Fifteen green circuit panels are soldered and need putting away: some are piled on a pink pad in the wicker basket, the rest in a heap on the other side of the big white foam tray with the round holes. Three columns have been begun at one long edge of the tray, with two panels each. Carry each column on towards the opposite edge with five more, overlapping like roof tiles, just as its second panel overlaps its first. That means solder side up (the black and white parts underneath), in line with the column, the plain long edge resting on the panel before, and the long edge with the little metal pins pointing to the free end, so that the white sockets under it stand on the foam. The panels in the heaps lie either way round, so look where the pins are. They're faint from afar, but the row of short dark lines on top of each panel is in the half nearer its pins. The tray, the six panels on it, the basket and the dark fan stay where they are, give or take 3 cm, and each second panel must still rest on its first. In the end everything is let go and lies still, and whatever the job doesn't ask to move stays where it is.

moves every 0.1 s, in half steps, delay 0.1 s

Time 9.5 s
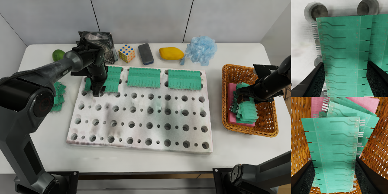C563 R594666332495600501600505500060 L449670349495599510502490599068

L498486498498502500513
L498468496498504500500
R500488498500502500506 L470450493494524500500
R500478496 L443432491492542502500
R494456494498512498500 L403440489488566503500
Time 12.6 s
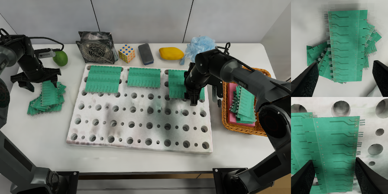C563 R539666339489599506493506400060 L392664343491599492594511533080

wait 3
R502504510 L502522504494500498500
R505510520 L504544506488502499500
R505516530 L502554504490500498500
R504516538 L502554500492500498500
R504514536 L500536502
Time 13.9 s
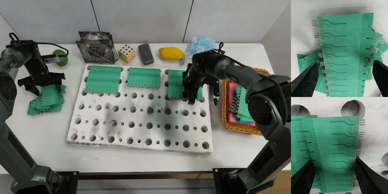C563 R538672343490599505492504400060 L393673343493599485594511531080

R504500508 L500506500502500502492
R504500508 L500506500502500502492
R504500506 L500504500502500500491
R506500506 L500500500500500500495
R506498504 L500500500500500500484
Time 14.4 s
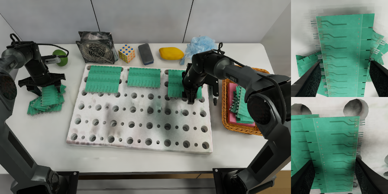C563 R538673343489599506492505400060 L393674343493599486594512532070

R506498504 L500500500500500500486
R504498504 L500500500500500500493
R502498504 L500500500500500500495
R500498502500498500521
R500500502500500500521
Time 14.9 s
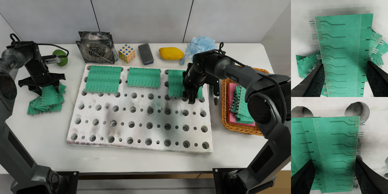C563 R539673344489599506493505400064 L393674343493599486594511532060

R502486500500498500512 L502490500500500500506
R502472500 L504480500
R522444495500484498500 L520460497502490500500
R540420490502472496500 L536442496506480500500
R573406481502452494500 L574434492512454499500
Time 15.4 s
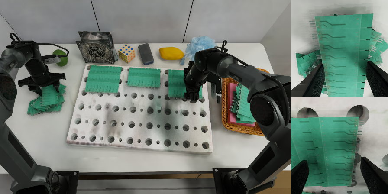C563 R541669344489599506497505400079 L394672343492599486593512534060

R597404473504436494500 L604438487516436499500
R609426473504428494500 L631458478518420495500
R611448477506424494500 L641472473518412493500
R605476479506428496500 L641484473518410493500
R599492477506432496500 L639488475520410493500
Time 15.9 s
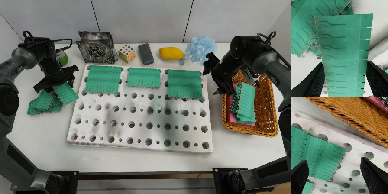C563 R564653343490599506544509410079 L418664339496600494563507577060

R599500473508432496500 L633492478522414491500
R601502471510430496500 L629496478524416491500
R601504469514428493500 L607504485522428491500
R601504467518426493500 L590510488520440491500
R586508466518434493500 L560510493516458493500
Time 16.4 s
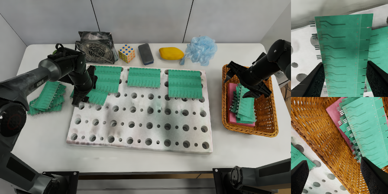C563 R585654338489599507580513441079 L443665334499600506515494599060

R577508470518440491500 L540508496514472495500
R551510480514458491500 L520500501510484498500
R533512486510470494500 L508496504506494500500
R514506493506486496500 L504492504
R504502498504494498500 L502492502
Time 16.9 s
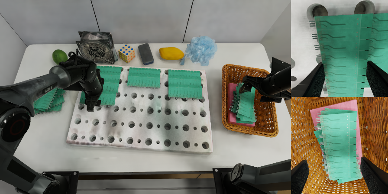C563 R595656334490599512593514466079 L448667334499599511502489599060

L502492502
L502492502
L502492502
L500494502
hold
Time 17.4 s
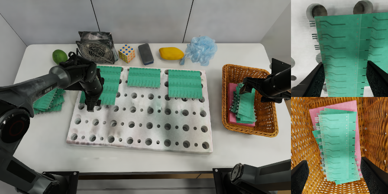C563 R596657334490599513594513468079 L448667334499599512503488599060

hold
hold
hold
hold
R504522500496498504500 L501504512
R506546502494498506500 L501506522502498498500
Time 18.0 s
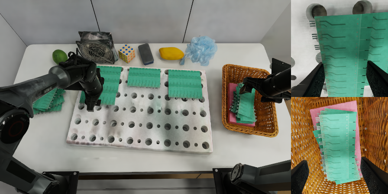C563 R596657334490599513594514468079 L448666334499599512503488599060

R504556502492498506500 L499514530
R500556502494498504500 L499524530
R498542500 L499528524500500500500
R498530502 L499526518
R498518502 L498522510
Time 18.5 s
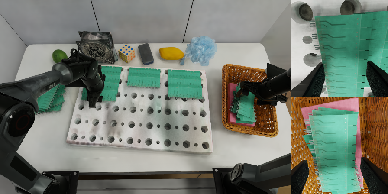C563 R596665334488599511594515469079 L449668338500599514502486599060

R498512502 L496518506
R496510500 L496516504
R496508498 L496516502
R496508498496500502493 L494516500
R496508500496500502493 L494516500
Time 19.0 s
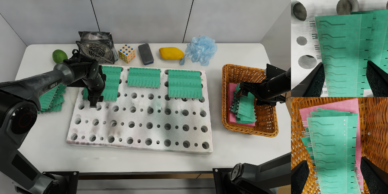C563 R596666335488599511594515469077 L449669340501599515502485599060

R496508498496500502492 L494516498
R498504498498500500495 L494516498
R500500500500500500484 L494514498
R500500502500500500486 L494514496
R500500500500500500493 L496512496
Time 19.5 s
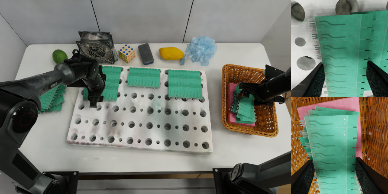C563 R596667334487599510594515469061 L449670340500599515502485599060

L498508498
L498504498500500500521
L500502500500500500521
R500488500500500500506 L500488498500500500513
R500478498 L500472498498502500500
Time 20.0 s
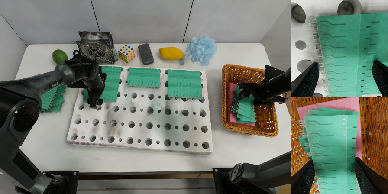C563 R596667334487599510594515469060 L449671339500599514502486599080

R486454501500490496500 L480454497496520502500
R474430507502480492500 L460436498496536502500
R437424515501458488500 L434440499494556502500
R407430520501442486500 L420454502492570502500
R373450520499428484500 L410472502490580504500
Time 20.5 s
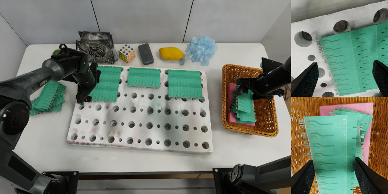C563 R589658337489599509598512482060 L440665339500599510525490596080

R357466517497422484500 L406482504490584504500
R348482511499418484500 L404490503490586502500
R348490509499416484500 L404496503490586500500
R348502507501416484500 L402502503490588500500
R348508505501418486500 L402506503490588500500
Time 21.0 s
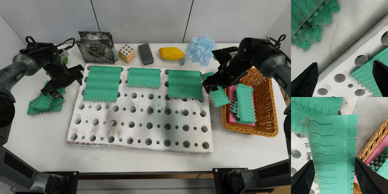C563 R556654340495600504593503538060 L418663340500600502575498567080

R348514507503420488500 L400506503492590500500
R348518511505420488500 L400506505492590500500
R350522513510422490500 L414504504494580498500
R351524515512424491500 L426502506494568500500
R353526517512428493500 L448500504496548500500
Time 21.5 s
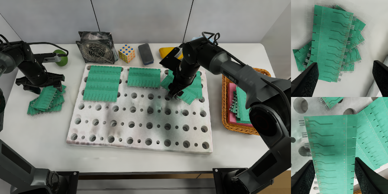C563 R521659340500600505558496582060 L396665340499600496599501513080

R353526519514428493500 L466498504496534500500
R375520518514438493500 L484498501498518498500
R398514513512448493500 L494496502498508498500
R432506511510464496500 L500496502
R456500510508474496500 L502494502
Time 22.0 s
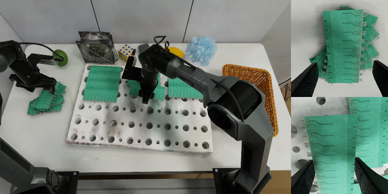C563 R493665341499599512517489598060 L390666340499600494600501493080

R480496507506486498500 L502494502
R494494506504492498500 L502494502
R502492506 L502496502
R502492504
R502492504
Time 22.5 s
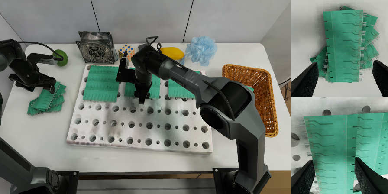C563 R489666342499599513509487599060 L390666341499600494600501493080

R502492504
R500492504
R500494504
R500496502
hold
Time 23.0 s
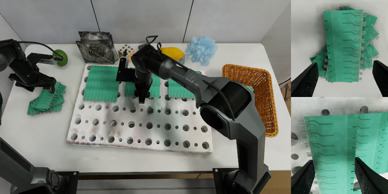C563 R489665343499599514508486599060 L390665341499600494600501493080

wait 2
R503504512 L502522502496500498500
R505510522 L502544506490500498500
R505520530 L502552506492500498500
R508530534 L500550504
R507530530 L500534504
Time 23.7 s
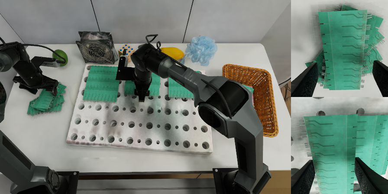C563 R489667346499599515507485599060 L391672340500599488600499493080

R507528522 L500524504
R505522514 L500516502
R502516510 L500510500
R500512508 L500506498
R500512506 L500504498
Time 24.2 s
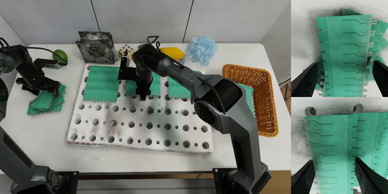C563 R490670347500599514507486599060 L390675341500599489600499493080

R502512506 L500504498500500500492
R502514504 L500504500498500500492
R504514504 L500502500498500500491
R504514504 L500500498500500500495
R504514502 L500498502500500502484
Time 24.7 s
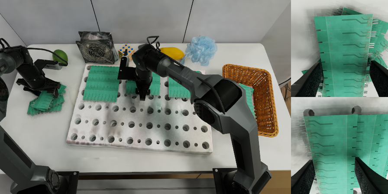C563 R490670348500599515507486599060 L391676341501599489600499493070

R504512502 L500498502500502502486
R504510502 L500498502500502500493
R502506502
R502504500500502502521
R500502500500502502521
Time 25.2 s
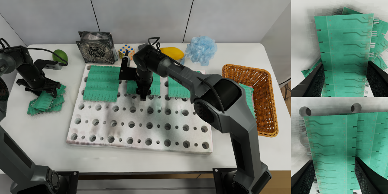C563 R491672349500599514507486599068 L391676341501599489600499494060

R502484498500502502512 L502486502500502500506
R504466496 L504474502
R533442488496514500500 L528452499502510498500
R565422481494526500500 L550432496504518498500
R613426473488546501500 L596430495506538496500
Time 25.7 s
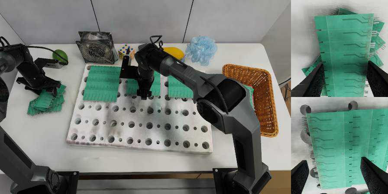C563 R493668348499599515510486598079 L392672341500599489600499491060

R645438469486560503500 L634438492506552494500
R662456464484570503500 L664462486502566492500
R666468460484572503500 L673478484502572492500
R664470456486572505500 L673490478502574494500
R660470452488570505500 L671494474502576494500
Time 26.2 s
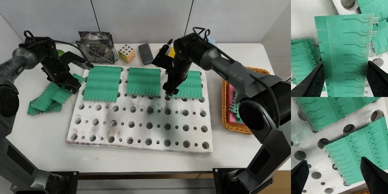C563 R527657343502600505555495583079 L424663341499600492584497446060

R662476462492572506500 L671494474504574494500
R663482470492572506500 L669492474508574494500
R665492476494576506500 L671490476510574494500
R663498476496576506500 L671488480512572493500
R661506468496578506500 L672494486514570493500
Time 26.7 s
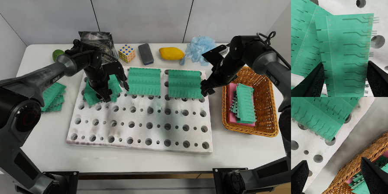C563 R560654339500600501587500549079 L456662336498600496548498412060

R656508465498578506500 L668502488516570493500
R630512464500568504500 L644510489514560493500
R607512467502556502500 L618512492514552495500
R569514475502538502500 L580512496510536498500
R543514484502526502500 L556510499508526500500
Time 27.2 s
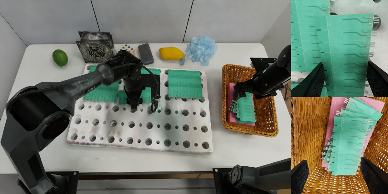C563 R591657331497600500600503500079 L488664333502600506503505400060

R520508493502512502500 L528504503506514500500
R506504498500506502500 L512502505504506500500
L504500506
L502498506
L502498504
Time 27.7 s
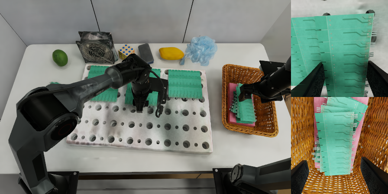C563 R594658330496600501600504495079 L491665333502600507498507400060

L502498504
L502500504
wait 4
R502522500498500502500 L496504508
R504546502494498504500 L495510516498498500500
R504554502494498502500 L495516522
R502552502 L493522524
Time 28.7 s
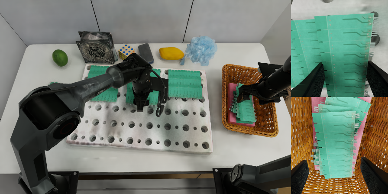C563 R594662330494600498600506493079 L492666335503600508497508400060

R500534504 L493522518
R500524504 L495520514
R500512506 L496516508
R498506506 L496512504
R498502504 L496508502
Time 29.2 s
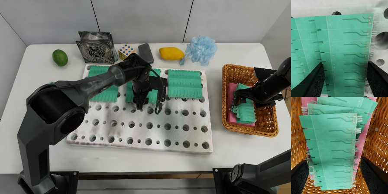C563 R594668330494600497600506493079 L491670338502600508497508400060

L496506500
R498500504502496500493 L494508498
R498500504502496500493 L494508498
R498500502502496500492 L494508496
R498500500502498500495 L492508496
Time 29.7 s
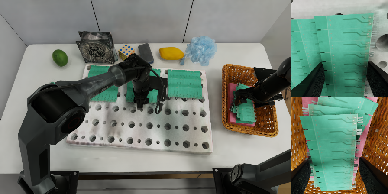C563 R594668330494600497600506494071 L492670338503600508497508400060

R500500500500500500484 L494506496
R500500500500500500486 L496504498
R500498502500500500493 L496504498
L496504498
L498504498498498500521
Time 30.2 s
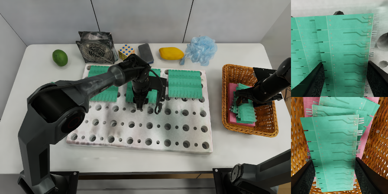C563 R594669330494600498600506494060 L491671338503600508498508400060

L500502498498498500521
R500488500500500500506 L498486496498498500513
R500478498 L496472496
R494454498498508496500 L464454496496488502500
R484432497496516492500 L436434499496476502500
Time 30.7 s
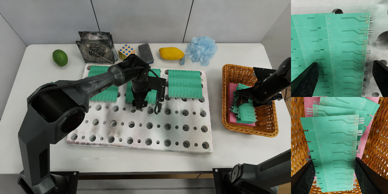C563 R594668330494600497600506494060 L490671338502600506498507400080

R458424500494536490500 L392436505494460504500
R436428503493550488500 L360450507492448506500
R412444504493564488500 L340474506490440508500
R400458505496570490500 L332490506490438508500
R394470503500574492500 L332500504490438508500
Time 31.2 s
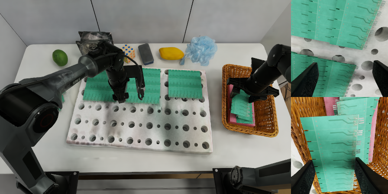C563 R582656331499600494594499467060 L466662339498600501529502404080

R394478503502576492500 L334504502490438510500
R394484501504576492500 L334504500492438510500
R396488501506578494500 L334504498494436510500
R400498503510580496500 L334502498496438508500
R400506507512582497500 L334502500498438508500
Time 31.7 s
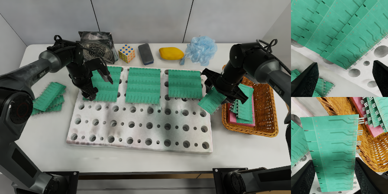C563 R559654330501600493566495425060 L432665340494600493568498427080

R406532510514586505500 L336502502502440508500
R411554514515592511500 L338502504502442510500
R430564511511582516500 L360504505502450510500
R450564504507572518500 L382504506502458508500
R468548500505552516500 L418502506502472508500
